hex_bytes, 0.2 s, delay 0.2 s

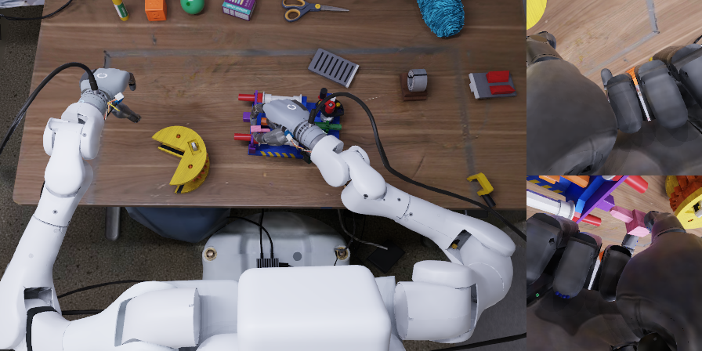R -22 1117 460, -49 87 -2, 5 0 -100, 14, tips -53 -157 226, -52 -177 227, -25 -142 130, -7 -151 124, 12 -154 121. L -306 1045 494, -2 100 2, -26 -2 97, 65, tips -61 128 229, -62 206 228, -20 146 129, -1 148 123, 18 153 118. Camera 1279, 0 96 29, 100 0 0

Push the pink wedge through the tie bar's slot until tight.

7258238707C78047A1FFF8008008008008008008008008008008008008008008008278237D98077EB76D47D800800800800800800800800800800800800800800800
